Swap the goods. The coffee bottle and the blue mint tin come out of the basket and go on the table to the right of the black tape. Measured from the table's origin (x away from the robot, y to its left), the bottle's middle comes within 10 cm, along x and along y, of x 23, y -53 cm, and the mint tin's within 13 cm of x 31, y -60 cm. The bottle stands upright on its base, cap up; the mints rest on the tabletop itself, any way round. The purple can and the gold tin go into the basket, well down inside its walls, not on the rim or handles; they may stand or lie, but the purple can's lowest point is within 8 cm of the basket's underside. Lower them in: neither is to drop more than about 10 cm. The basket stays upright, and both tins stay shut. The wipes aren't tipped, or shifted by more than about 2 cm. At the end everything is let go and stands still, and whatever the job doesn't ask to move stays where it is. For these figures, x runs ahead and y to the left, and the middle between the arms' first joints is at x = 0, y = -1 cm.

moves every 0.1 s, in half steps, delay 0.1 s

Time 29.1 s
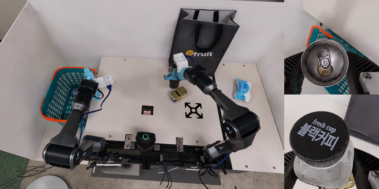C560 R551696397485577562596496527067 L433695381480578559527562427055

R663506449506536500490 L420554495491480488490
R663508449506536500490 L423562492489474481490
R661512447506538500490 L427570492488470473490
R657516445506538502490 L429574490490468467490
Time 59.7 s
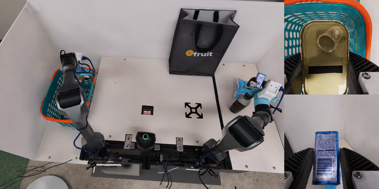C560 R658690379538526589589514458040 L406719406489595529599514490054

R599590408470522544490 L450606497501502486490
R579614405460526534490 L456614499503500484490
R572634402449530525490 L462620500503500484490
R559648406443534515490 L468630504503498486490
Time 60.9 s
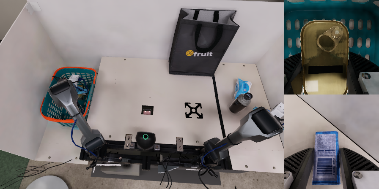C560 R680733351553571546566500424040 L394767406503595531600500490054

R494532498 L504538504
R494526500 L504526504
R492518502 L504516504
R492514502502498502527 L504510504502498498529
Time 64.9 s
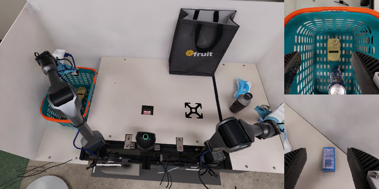C560 R670705344566552554566494425065 L392711409499593537600504492081

L510516497496500496500
L510516497496500494500
L508516498496500494500
L508514498496500496500
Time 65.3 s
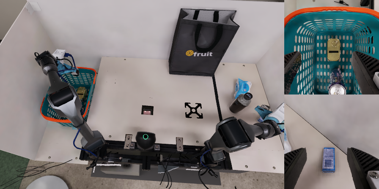C560 R670705344566552554566494425065 L392711409499593537600504492081

L510514497496500496500
L508516500496500496500
L508516498496500496500
L508514498496500496500
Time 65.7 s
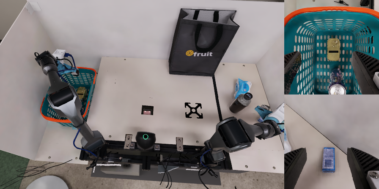C560 R670705344566552554566494425065 L392711409499593537600504492081

L508514498496500496500
L510514499496500496500
L510516497496500496500
L508516498496500496500
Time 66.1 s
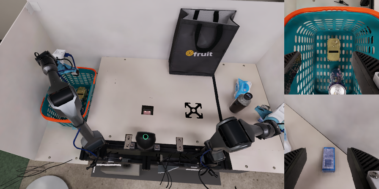C560 R670705344566552554566494425065 L392711409499593537600504492081

L508514498496500496500
L508516498496500496500
L508514500496500496500
L508514500496500496500
L508514498496500496500
L508516498496500496500
L510516497496500494500
done
